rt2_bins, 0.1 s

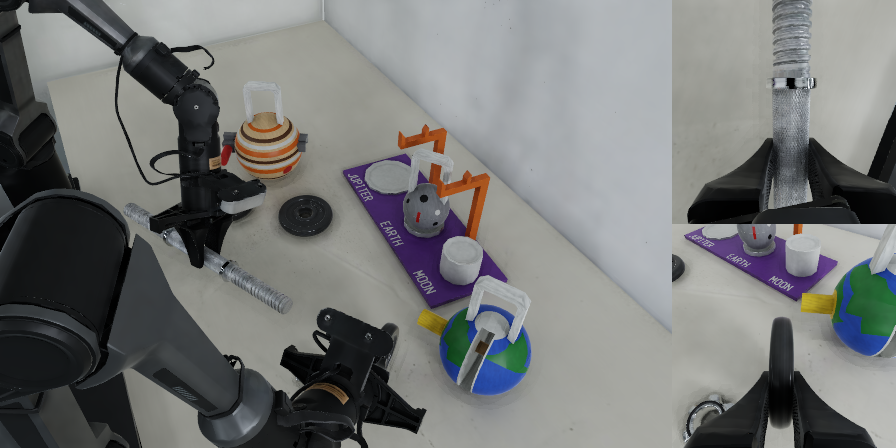R 314 -260 78, 65 48 -60, 58 -82 -3, 15. L 191 24 58, -23 -35 -91, -85 -38 36, 24. Camera 126 -558 669, 31 64 -71, 89 -45 -1

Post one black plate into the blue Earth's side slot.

0 128 120 129 128 128 126 255 127 125 129 130 123 122 255
